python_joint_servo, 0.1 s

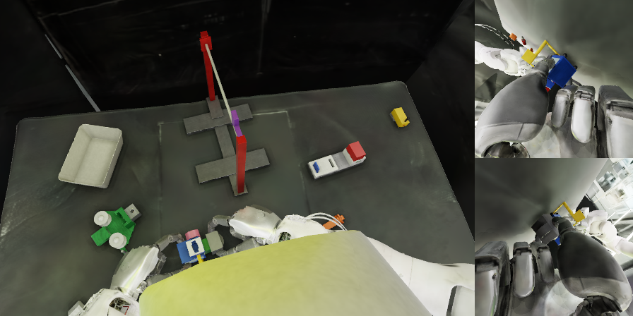R joints 29 -39 20 97 -110 -10 -4, 307 56 28, -15 71 -69, -98 -21 -1, 41, tips -53 -71 200, -49 -122 200, -27 -77 97, -7 -79 92, 11 -86 82. L joints 56 -68 -26 110 -83 -49 -4, 289 144 31, 15 -69 -71, 98 21 0, 41, tips -51 69 197, -52 123 197, -27 78 98, -5 80 94, 13 86 84. Camera 171 32 800, 41 -7 -91, -17 -99 0
right.servo_j([0.512, -0.677, 0.340, 1.701, -1.912, -0.168, -0.064])
right.gripper.move(0.041)
right.move_thumb(-0.053, -0.071, 0.200)
right.move_index(-0.049, -0.122, 0.200)
right.move_middle(-0.027, -0.077, 0.097)
right.move_ring(-0.007, -0.079, 0.092)
right.move_little(0.011, -0.086, 0.082)
left.servo_j([0.982, -1.195, -0.445, 1.925, -1.456, -0.852, -0.069])
left.gripper.move(0.041)
left.move_thumb(-0.051, 0.069, 0.197)
left.move_index(-0.052, 0.123, 0.197)
left.move_middle(-0.027, 0.078, 0.098)
left.move_ring(-0.005, 0.080, 0.094)
left.move_little(0.013, 0.086, 0.084)

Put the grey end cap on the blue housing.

right.servo_j([0.513, -0.669, 0.338, 1.698, -1.915, -0.168, -0.067])
right.gripper.move(0.000)
left.gripper.move(0.000)
left.move_thumb(-0.051, 0.068, 0.197)
left.move_index(-0.052, 0.122, 0.197)
left.move_ring(-0.005, 0.079, 0.094)
